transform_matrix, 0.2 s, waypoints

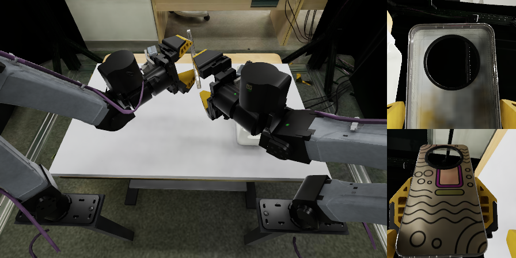R 256 -57 301, 80 59 -14, -5 -17 -99, 93. L 327 -27 303, 68 -73 8, 2 13 99, 77. Camera -110 -56 625, 56 4 -83, 3 -100 -2
right matrix: 0.605 -0.046 0.795 0.256 -0.790 -0.166 0.591 -0.057 0.105 -0.985 -0.136 0.301; gripper: 0.093
left matrix: 0.734 0.019 0.679 0.327 0.671 0.128 -0.730 -0.027 -0.101 0.992 0.081 0.303; gripper: 0.077

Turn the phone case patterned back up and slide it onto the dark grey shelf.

right matrix: 0.624 -0.025 0.781 0.257 -0.776 -0.130 0.617 -0.051 0.086 -0.991 -0.101 0.308
left matrix: 0.733 0.017 0.680 0.327 0.673 0.131 -0.728 -0.026 -0.101 0.991 0.084 0.304; gripper: 0.036
